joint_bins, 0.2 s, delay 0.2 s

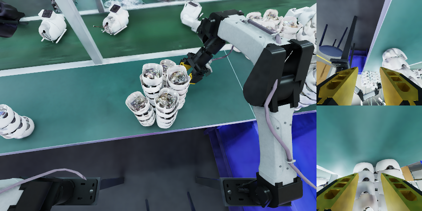R joints 14 145 131 -83 -34 79, 424 -105 65, -25 52 -82, -92 -40 2, 45. L joints 79 118 88 -89 18 -24, 100 573 85, 21 -50 -84, 94 33 4, 45. Camera 55 3 549, 43 1 -90, 0 -100 -1

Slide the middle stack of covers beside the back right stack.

128 128 128 128 128 128 121 119 143 144 127 131 121 122
